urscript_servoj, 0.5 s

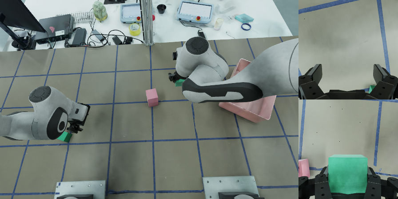R joints -8 31 29 -116 -37 151 -2, 601 -149 179, 21 1 -98, 8 -100 1, 43. L joints -2 12 1 -154 1 165 55, 410 362 117, 0 1 -100, -98 20 0, 77. Camera 183 -11 876, 41 3 -91, -2 -100 -4
servoj([-0.1448, 0.5450, 0.5025, -2.0259, -0.6507, 2.6337, -0.0370]) # right
rq_move(126) # right
servoj([-0.0422, 0.2072, 0.0140, -2.6797, 0.0088, 2.8847, 0.9551]) # left
rq_move(24) # left

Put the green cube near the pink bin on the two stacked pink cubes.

servoj([-0.0388, 0.4501, 0.5806, -2.1318, -0.6426, 2.6309, 0.0392]) # right
rq_move(245) # right
servoj([0.3051, 0.2614, 0.0057, -2.7629, -0.0488, 3.0269, 1.4762]) # left
